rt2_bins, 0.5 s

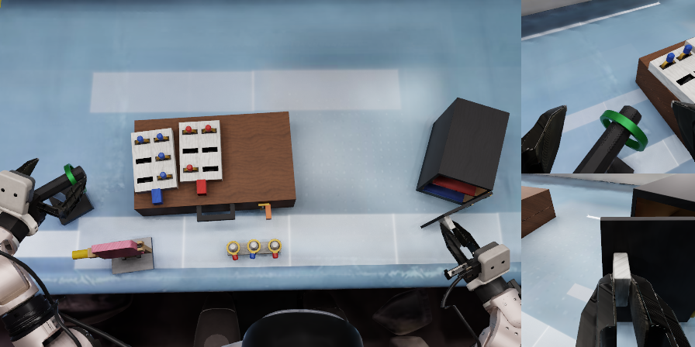R 236 -292 89, 89 41 -21, 42 -91 1, 10. L 315 365 155, 82 -32 -47, -36 -93 0, 84. Camera 98 33 940, 27 0 -96, 0 -100 0

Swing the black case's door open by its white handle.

0 124 125 128 128 128 143 148 128 128 128 128 128 128 0
